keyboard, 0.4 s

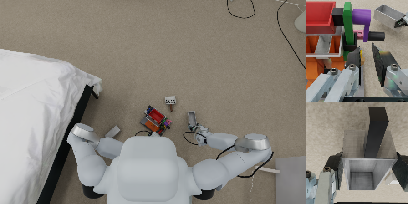R 317 1436 334, -5 86 50, -100 0 -8, 56. L 62 1305 257, 57 48 67, 76 0 -64, 18. Camera 1495, 0 94 34, 100 0 0

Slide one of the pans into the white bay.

R> a37 f2 s16 q16 x13
